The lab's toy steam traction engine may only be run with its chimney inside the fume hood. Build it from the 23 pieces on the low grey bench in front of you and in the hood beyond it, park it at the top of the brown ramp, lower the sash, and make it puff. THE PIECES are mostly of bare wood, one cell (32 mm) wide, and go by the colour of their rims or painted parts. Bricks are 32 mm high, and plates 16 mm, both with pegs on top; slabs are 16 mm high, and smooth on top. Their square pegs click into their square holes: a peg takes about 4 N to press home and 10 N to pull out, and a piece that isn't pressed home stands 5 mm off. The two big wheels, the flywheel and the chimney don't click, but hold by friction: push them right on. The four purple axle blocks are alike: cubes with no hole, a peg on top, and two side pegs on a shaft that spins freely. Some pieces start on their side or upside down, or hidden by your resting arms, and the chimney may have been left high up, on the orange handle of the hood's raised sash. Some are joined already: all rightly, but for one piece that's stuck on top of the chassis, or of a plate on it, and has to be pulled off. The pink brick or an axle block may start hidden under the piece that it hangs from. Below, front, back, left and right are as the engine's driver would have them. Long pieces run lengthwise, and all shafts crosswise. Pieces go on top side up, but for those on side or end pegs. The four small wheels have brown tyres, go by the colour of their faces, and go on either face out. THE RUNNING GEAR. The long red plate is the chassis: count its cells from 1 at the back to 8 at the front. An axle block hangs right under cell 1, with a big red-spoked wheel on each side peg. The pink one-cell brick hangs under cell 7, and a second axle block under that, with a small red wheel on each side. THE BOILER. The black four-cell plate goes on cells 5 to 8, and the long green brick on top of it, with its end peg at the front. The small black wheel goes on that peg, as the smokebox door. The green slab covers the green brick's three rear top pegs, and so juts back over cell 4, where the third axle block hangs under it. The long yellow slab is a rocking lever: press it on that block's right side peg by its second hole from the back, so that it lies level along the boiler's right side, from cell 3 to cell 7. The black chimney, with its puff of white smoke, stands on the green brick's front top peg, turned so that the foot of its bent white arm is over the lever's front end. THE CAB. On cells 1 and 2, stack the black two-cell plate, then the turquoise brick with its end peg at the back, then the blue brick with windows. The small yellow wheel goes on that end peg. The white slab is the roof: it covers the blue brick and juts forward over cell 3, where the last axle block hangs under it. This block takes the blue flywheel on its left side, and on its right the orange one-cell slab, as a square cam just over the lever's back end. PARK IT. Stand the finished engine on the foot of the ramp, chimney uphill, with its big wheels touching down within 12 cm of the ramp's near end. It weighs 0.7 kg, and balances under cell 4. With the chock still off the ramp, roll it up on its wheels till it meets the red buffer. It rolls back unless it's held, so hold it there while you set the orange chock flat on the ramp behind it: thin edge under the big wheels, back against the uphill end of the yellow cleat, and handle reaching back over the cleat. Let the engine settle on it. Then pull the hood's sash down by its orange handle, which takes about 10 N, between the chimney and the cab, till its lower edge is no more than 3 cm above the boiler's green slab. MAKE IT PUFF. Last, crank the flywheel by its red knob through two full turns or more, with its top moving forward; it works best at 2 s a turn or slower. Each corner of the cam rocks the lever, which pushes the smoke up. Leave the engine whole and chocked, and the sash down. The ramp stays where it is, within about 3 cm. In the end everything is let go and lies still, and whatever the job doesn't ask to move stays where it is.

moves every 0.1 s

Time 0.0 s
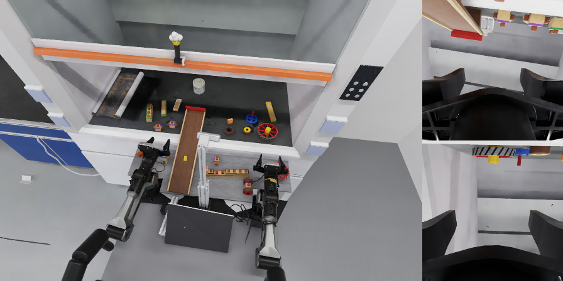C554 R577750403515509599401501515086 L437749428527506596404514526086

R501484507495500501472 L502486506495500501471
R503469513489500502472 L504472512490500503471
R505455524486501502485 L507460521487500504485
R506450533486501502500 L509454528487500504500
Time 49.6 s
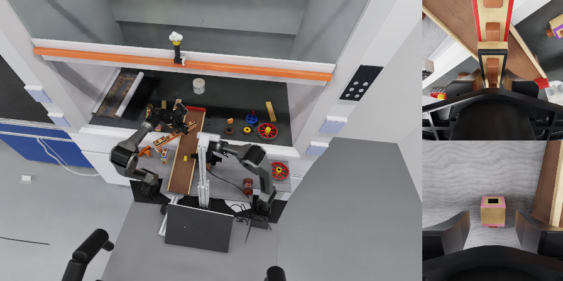C554 R496780407498600507401497516053 L467745445540584536434499575031

R500506501500499500500
R501511502
R500515503
R499516504
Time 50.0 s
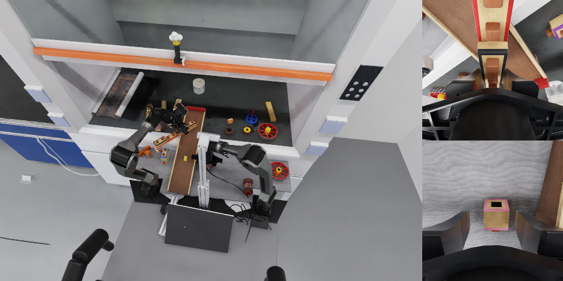C554 R497782406499600506401498516053 L467745445540584536434499575031

R498516504500498500500
R499515504
R499515504
R499514504
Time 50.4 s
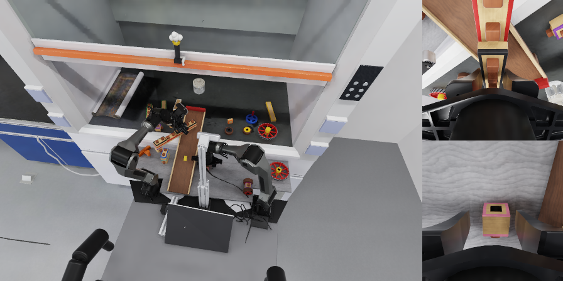C554 R496785406499600506401498515053 L467745445540584536434499575031

R499512504
R500511504
R500510504
R500509504500499500462
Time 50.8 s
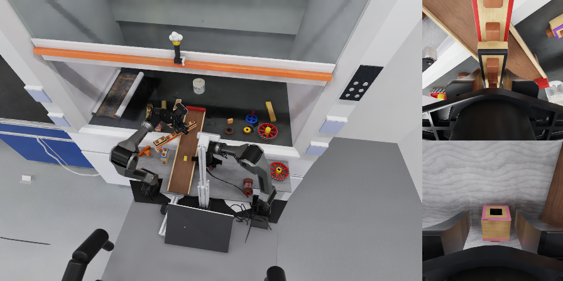C554 R496787406499600506401498515046 L467745445540584536434499575031

R500508504500499500462
R500506504500500500477
R500506504500500500485
R500506504500500500485
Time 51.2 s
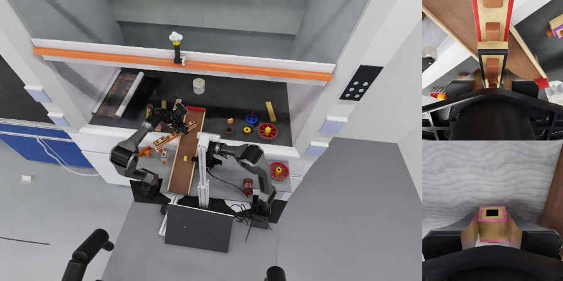C554 R496787407498600506401498514031 L467745445540584536434499575031

R500506504500500500485
R500506504
R500506504
R500505503
R500505503
R500505503
R500505502
R500505502
R500505502
R500505502
R500505502
R500505502
R500505502
R500505502
R501491501
R501476500
R505466506505500502490
R509456512509499504490
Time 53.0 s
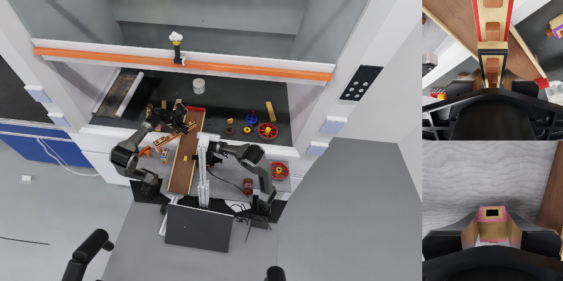C554 R497783408497600509401496514031 L467745445540584536434499575031

R509457514511499505490
R513459517513498505490
R517461519516498506490
R516467517515498505490
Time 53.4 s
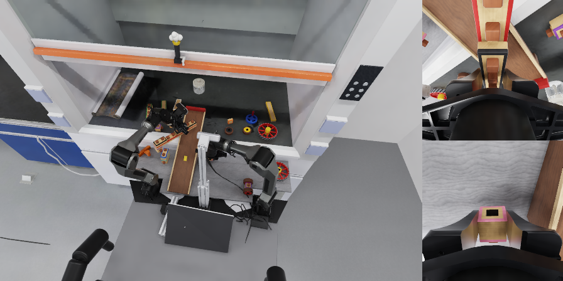C554 R502772414492597522401490512031 L467745445540584536434499575031

R514467522517497506490
R515467526518496506490
R513470524517496506490
R514473528517495504490 L512494506504500496490
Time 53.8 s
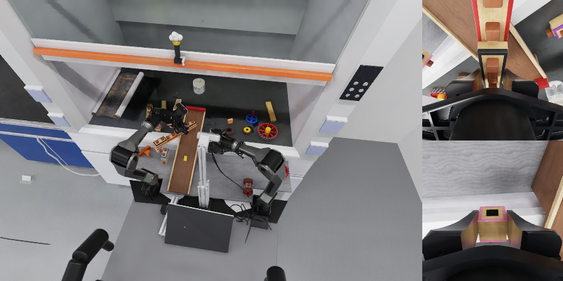C554 R508765421488592536402484507031 L467745445540584537434499575031

R516474532518494503490 L524489512508499493490
R516476532518494503490 L529486516510499491490
R517477533519493501490 L534481517511498489490
R518478535520492500490 L537478516512498487490
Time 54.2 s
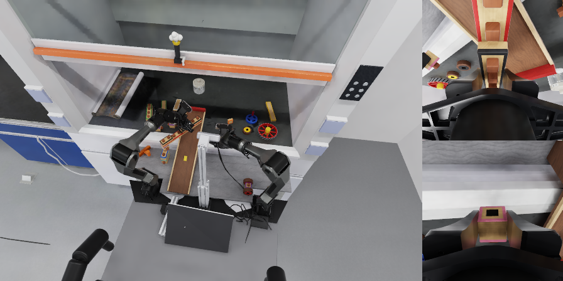C554 R515761430486586550401483500031 L476742449546577544433498575031

R517478534519492499490 L537477515512498486490
R518477533519491499490 L537474513512499485490
R519476531519490498490 L538470512513499484490
R517476528518490498490 L536469510512499484490
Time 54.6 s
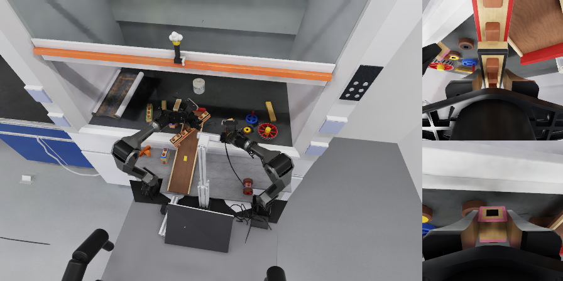C554 R524759440485578561401489490031 L488737452555566551433499574031

R517475526519490497490 L537466508512498483490
R517475525519489496490 L538463505512499481490
R514475522518490496490 L534463504512499482490
R514475519518489495490 L534461502512499481490
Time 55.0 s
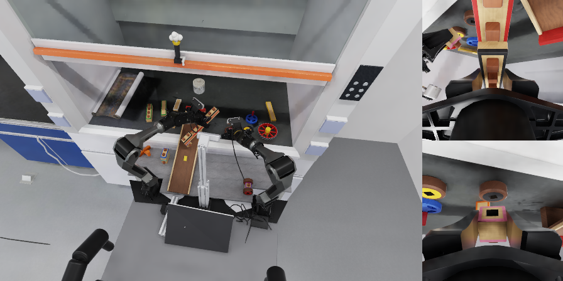C554 R533757447485570570402498481031 L499731453564553556433503574031

R515474517519488495490 L536460499511499479490
R512475515517489495490 L532462498511500481490
R511475512517489495490 L533468493510500481490
R510475510517488495490 L535474488509501479490
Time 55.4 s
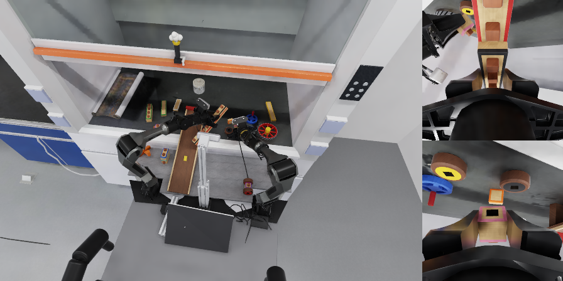C554 R541755450484562577405510472031 L511727451572540557435510575031

R509476509516488495490 L534478485507500479490
R507477506515488495490 L530487481505501481490
R507478504515488495490 L527493479505501483490
R507478502515488495490 L526497476504502482490
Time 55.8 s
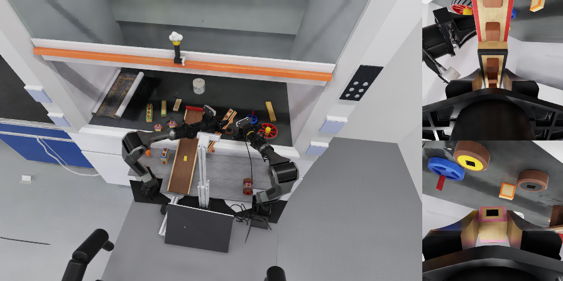C554 R547753451480554582410522463031 L522731444578529556438519576031

R501479503512491497490 L517490484505501486490
R500479501512491497490 L514489481505501486490
R501480499512491497490 L514490475506502485490
R504480497513489496490 L516494469506503484490
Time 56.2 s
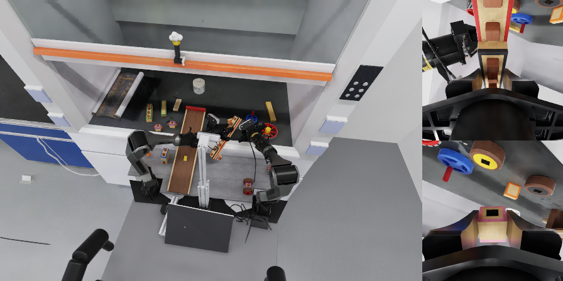C554 R551752450478550584415533458031 L529736436581523553442526577031

R499481499511491498490 L510489479505502486490
R499481496512490497490 L508487477505503486490
R501482492514488495490 L508487472505504484490
R500483493512489496490 L507485474505503485490
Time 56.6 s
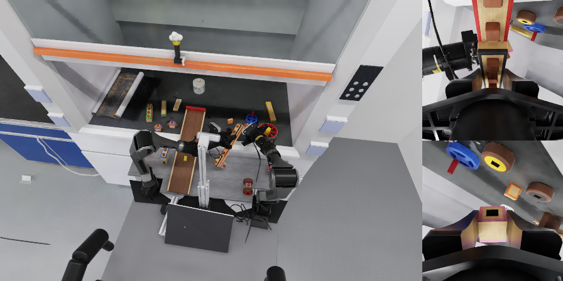C554 R555752448473545585424545452031 L532742429584518551446531578031

R499484489513487495490 L505485474505504486490
R499484484514485494490 L503484474505504486490
R497486477516483493490 L501480482505502487490
R494488473516482493490 L500477489506502489490
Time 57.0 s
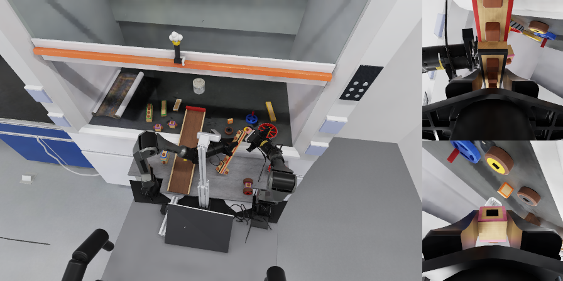C554 R557752441465540584439558447031 L534745422587514548450534580031

R489488470516482494490 L498474496506501490490
R486486471515483496490 L498474497506500491490
R486485477512486499490 L498474497506501492490
R485483483510490502490 L498474497506501492490
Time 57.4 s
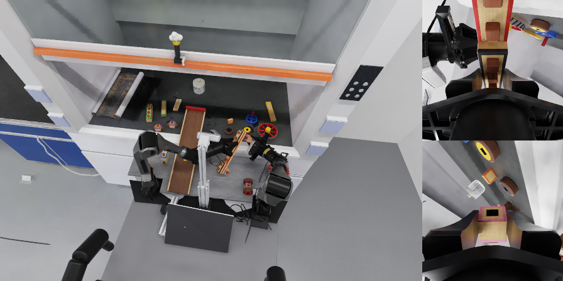C554 R555753430453536581457570444031 L534744422587512548451535580031

R485482488508493504490 L498477497505501493490
R486482492507496505490 L498481498504501494490
R488482495506497506490 L499487498503501496490
R491484499504498507490 L500494498
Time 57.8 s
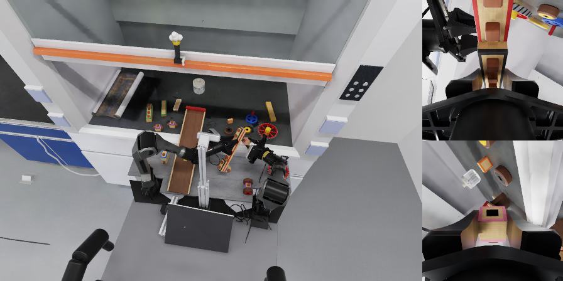C554 R551751426450534580462574445031 L534739421588505548453534582031

R491483501503499508490
R491482502503500508490
R490481503503501509490
R490482504502501509490
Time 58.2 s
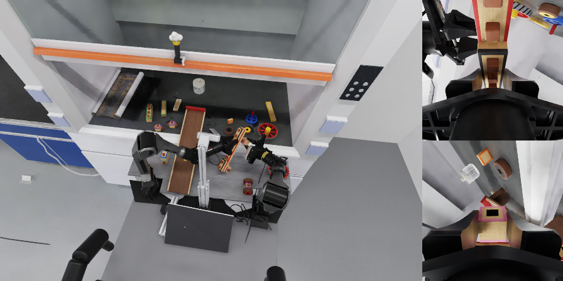C554 R549750425448533579465576445031 L534739421588504548454534582031

R492483505501502509490
R495484506501503510490
R498485507501503509490
R499486507502503509490
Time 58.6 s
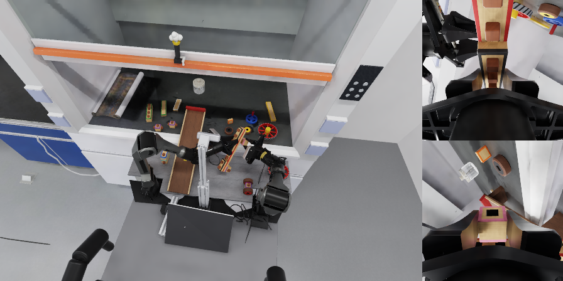C554 R548749424448533579464575445031 L534739421588504548454534582031

R499486508502502509490
R498486507502502509490
R498486507502502509490
R499487507501502508490
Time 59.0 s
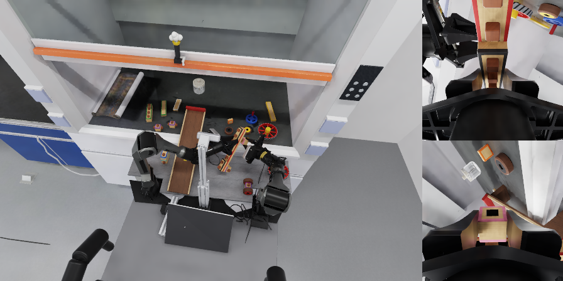C554 R548748425448531580462575446031 L534739421588504548454534582031

R499489506501501507490
R499493504501501505490
R499496502
hold
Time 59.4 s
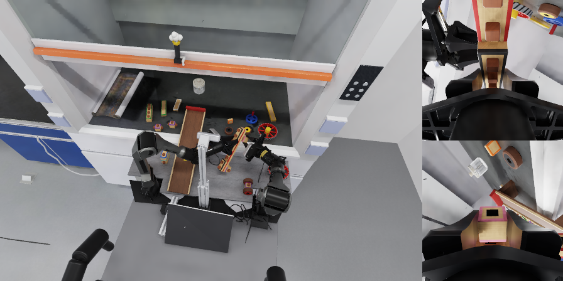C554 R547745426448527581457574448031 L534739421588504548454534582031

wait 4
R501500501500499498490
R502499502501499497490
R501498501501499497490
R500498499501499497490
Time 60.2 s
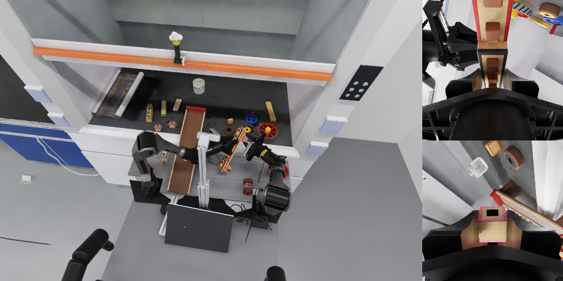C554 R547744426448527581458574448031 L534739421588504548454534582031

hold
hold
hold
hold
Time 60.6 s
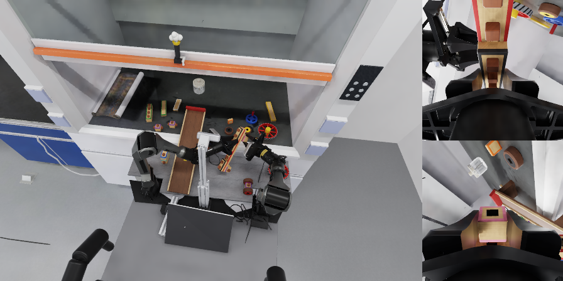C554 R547744426447528580459574447031 L534739421588504548454534582031

R501500499
R501499498
R501498498
R501497498
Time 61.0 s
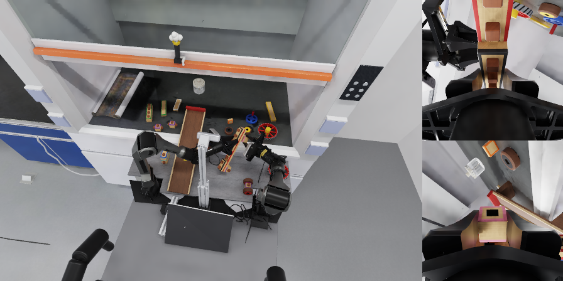C554 R547745426447529580460574446031 L534739421588504548454534582031

R500495499
R500495499
R500495498
R500495498
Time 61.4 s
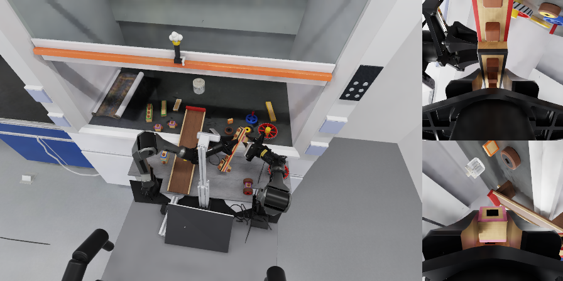C554 R547745426447529580460574446031 L534739421588504548454534582031

R499495498
R498494498
R498494499
R497494499
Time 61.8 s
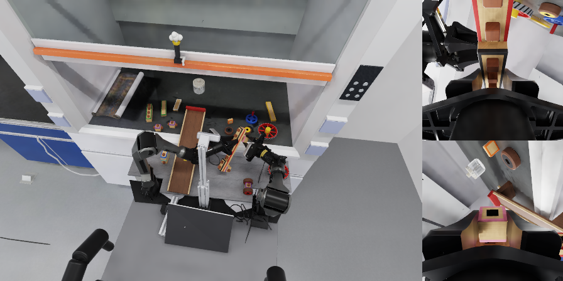C554 R547744425448530580459574446031 L534738421588504548454534582031

R496494500
R496494500
R496494499
R497493499
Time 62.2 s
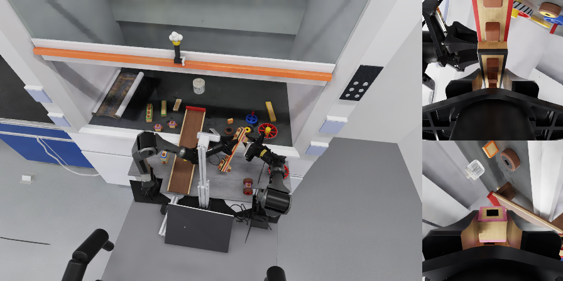C554 R547745426448531580460574446031 L534738421588504548454534582031

R497493499
R497493499
R497494499
R497494499
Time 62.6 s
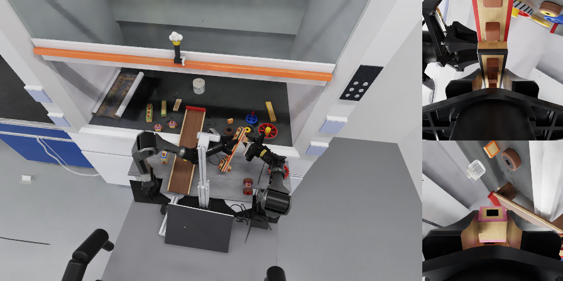C554 R547744426449530581460574447031 L534738421588503548454534582031

R497495499
R497496499 L500502500
R497497499 L500503500
R498498500 L500503500
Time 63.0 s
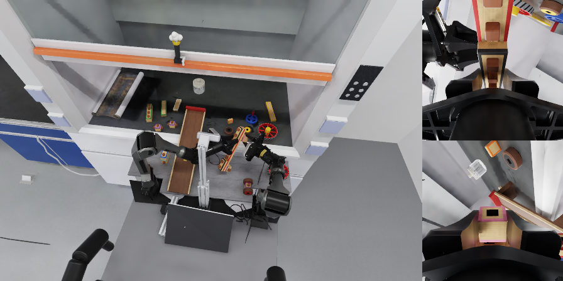C554 R547744426449529581459575447031 L534737421588503548454534582031

R498498500 L500503500
R498498499 L500503500
R498499499 L500503500
R498499500 L500503500
R498499500 L500503500
R498499499 L500503500
R498499499 L500503500
L500503500
L500503500
L500503500
L500502500
L500502500
R501501500 L500502500
R503503501 L500502500
R505503502 L500502500
R506503502 L500503500
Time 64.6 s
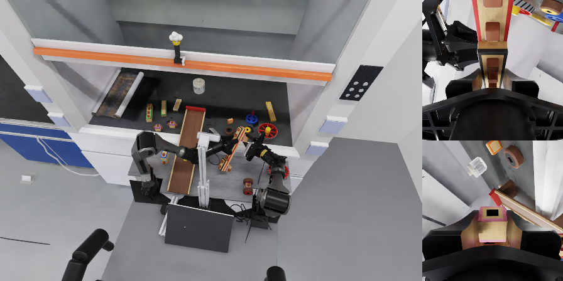C554 R547743426448528580460575448031 L534737421588503548454534582031

R506502502 L500502500
R505501502 L500502500
R503501502
R501501502
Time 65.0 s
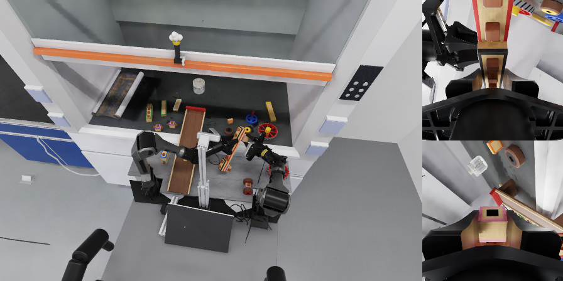C554 R547743426447528580460575448031 L534737421588503548454534582031

R500500501
R499500501
R498499500
R498497499
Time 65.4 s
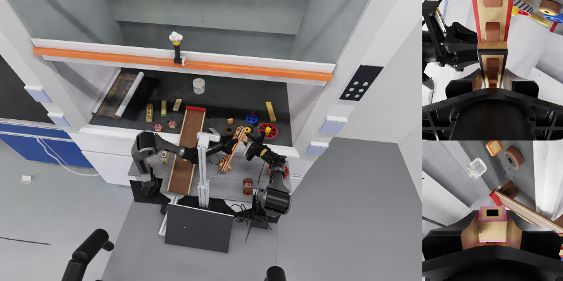C554 R547743426448529580460575447031 L534738422588503548454534582031

R498497499
R498497499
R498497499 L501500498
R498497499 L501501498
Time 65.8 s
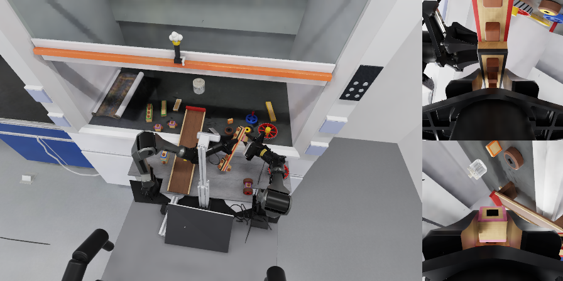C554 R547743426449530581459574447031 L533738422587503548454535582031

R498497499 L501501498
R498497499 L501500498
R498497499 L501501498
R498498499 L501501498
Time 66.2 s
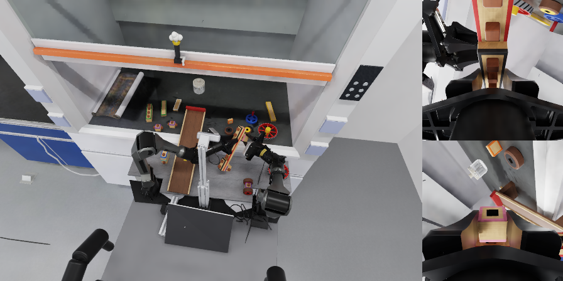C554 R547743426449529581459574447031 L533737422587503548454535582031

R499498499 L501502498
L501502498
L501502498
L501502498
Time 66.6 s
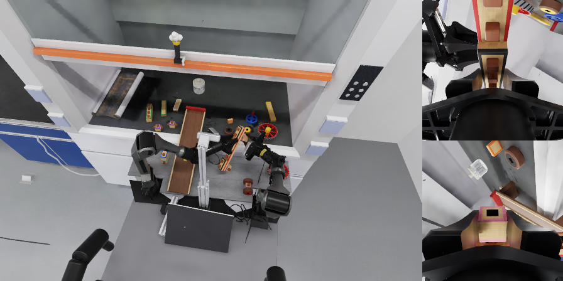C554 R547743426449529581459574447031 L533737422587502548454535582031

L501503498
R502502500 L502503498
R505504501 L501502498
R505504501 L501503498
R505506502 L501504499
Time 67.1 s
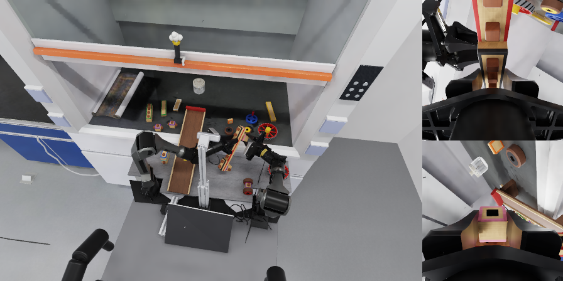C554 R547742426448528581460575448031 L534737421588502548454535582031

R506507503 L501504500
R505507503 L501503500
R504506503 L501503500
R503505503 L501503500
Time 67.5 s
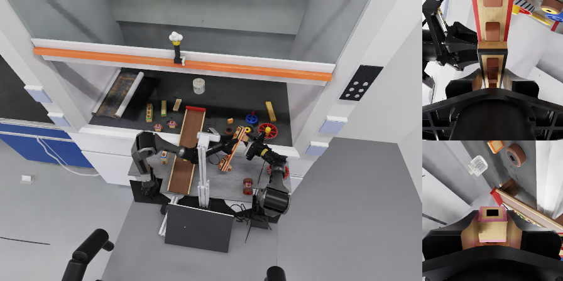C554 R547742426447528580460575448031 L534737421588502548454535582031

R502504503 L501502500
R501503502 L501502500
R499502501
R498501501
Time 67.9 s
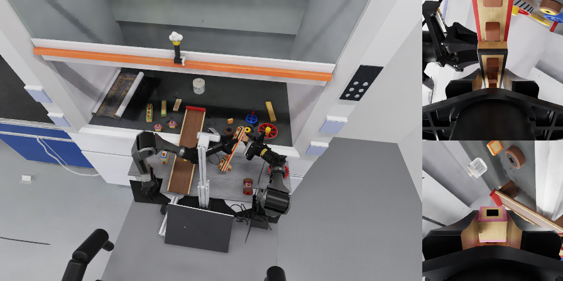C554 R547743426448529580460575447031 L533737422587503548454535582031

R497499500
R498499500 L501500498
R498499499 L501500498
R498499499 L501500497
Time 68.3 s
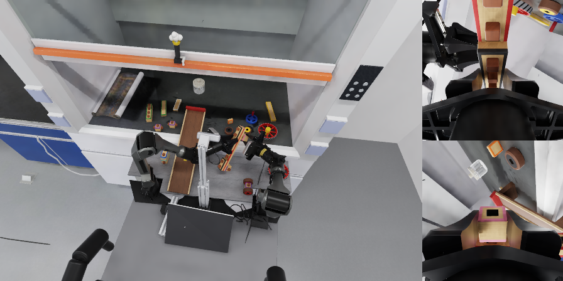C554 R547743426449530581460575447031 L533737422587503549454535581031

R498499499 L501500497
R498499500 L501500497
R498499500 L501500497
R498499499 L501500497
R498499499 L501500497
R498499499 L501500497
R498499499 L501500497
R498499499 L501500497
R498499499 L501500497
R498499500 L501500497
R501501500 L501500497
R504504501 L501500497
R504503501 L501500497
R504505502 L501501498
R509508504
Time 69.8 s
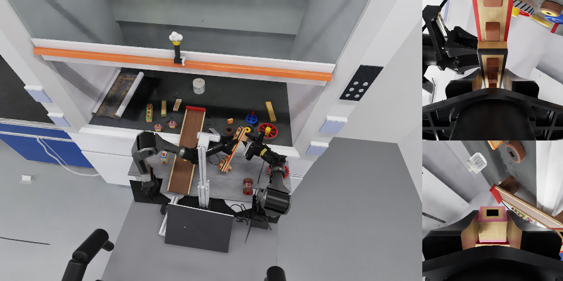C554 R546742426446527579461575447031 L534738421588503548454535582031

R510509505498503499490
R509509506498504499490
R507508505498504499490
R506507505498504499490
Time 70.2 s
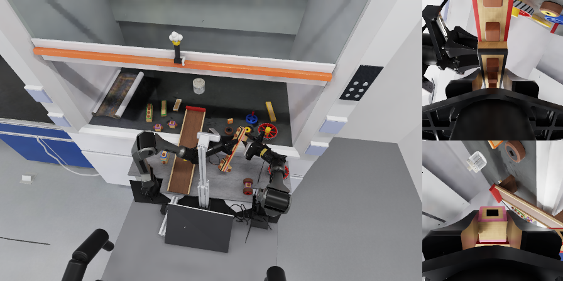C554 R546742426445527579460575447031 L534738421588503548454535582031

R505506504498504499490
R504505504498504499490
R504504503498504499490
R504503502499504499490 L500498499
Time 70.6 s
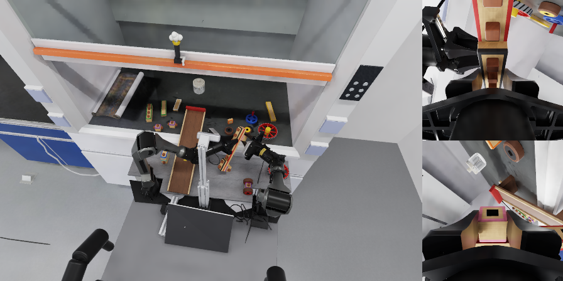C554 R545742426446528579458573446031 L534738422588504548454535581031

R504503502500503497490 L501498499
R504504502500502498490 L501498499
R505504502 L501499499
R504504502 L501499498
R504504502 L501499498
R504504502 L501499498
R504504502
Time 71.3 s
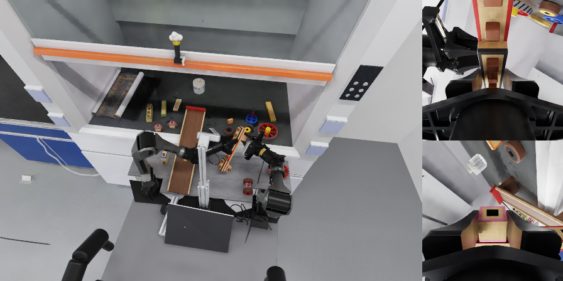C554 R545742426447528580459574447031 L534738422588503548454535582031

R504504502
R504504502
R504504502
R504504502
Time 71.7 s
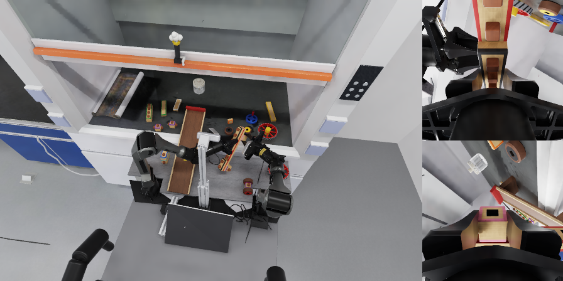C554 R545742426447528580459574447031 L534738422587503548454535582031

R503503501
R503503501
R503503501
R503503501
R503502501
R503502501
R502502501
R502501501
R502501501
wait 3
R492492496502496501490 L501510499499501503490
R482484491505491503490 L502523498498501507490
R475476487507487504490 L502534496496502511490
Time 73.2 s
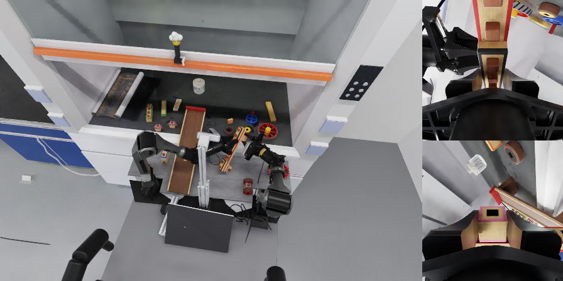C554 R545742426447528580459574447031 L534739422587504548453535581031

R468469483510484506490 L502546494495503515490
R468469483510484506490 L502544494495503514490
R469470484509485505490 L502542494496502514490
R478479489507489504490 L501527497497501509490
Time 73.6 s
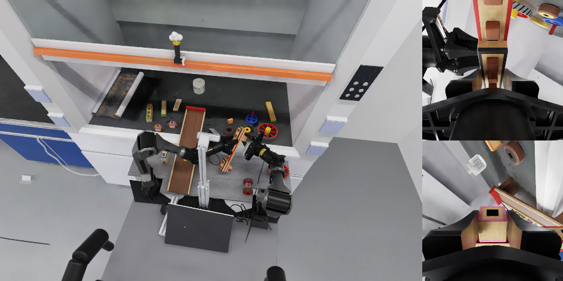C554 R546742426447528580460575447031 L534739421587504548453535581031

R485486493504493503490 L500515499499501505490
R488488495503495502490 L500511499499500504490
R493492496502497501490 L499505500500500502490
R497496498501499501490 L498499501501500500490
R499498499500500500490 L498495502501499499490
R502500500500501499490 L497491502501499497490
R504502501499502499490 L497489503502499497490
R505503501499503499490 L497486503502499496490
R506505502498503499490 L496483503502499495490
R507506502498504498490 L496483504502498495490
R506506502501506499490 L496483504502498495490
R506506502504508501490 L496483503503499495490
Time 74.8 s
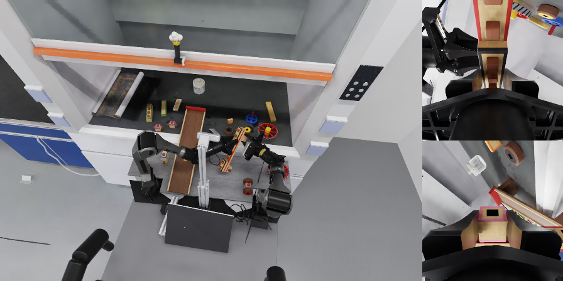C554 R545743426448528581459575448031 L534739421587505549453534581031

R507505502497503498490 L496482503502499494490
R508503502490497495490 L497481503501499493490
R507502502493499497490 L497481503500498493490
R507504501499504499490 L497485503502498495490
